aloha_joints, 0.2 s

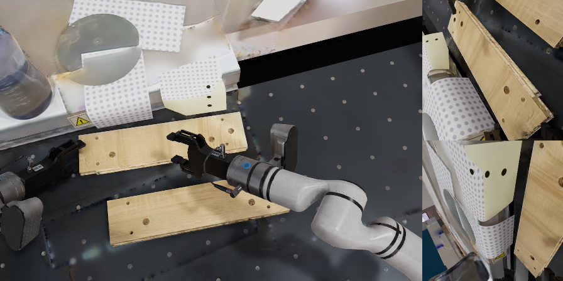R joints 15 109 -115 -108 -148 -38 295, 428 12 119, 66 64 -40, -57 7 -82, 49. L joints -34 -86 92 44 80 64 -11, 499 223 52, 48 -62 -62, -38 49 -78, 61. Camera 155 21 781, 38 -11 -92, -28 -96 0
[-0.593, -1.508, 1.603, 0.775, 1.393, 1.120, -0.198, 0.98, 0.258, 1.903, -2.014, -1.887, -2.587, -0.670, 5.157, 0.80]

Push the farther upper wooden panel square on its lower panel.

[-0.587, -1.509, 1.610, 0.784, 1.398, 1.123, -0.203, 0.99, 0.258, 1.903, -2.014, -1.887, -2.587, -0.670, 5.157, 0.80]
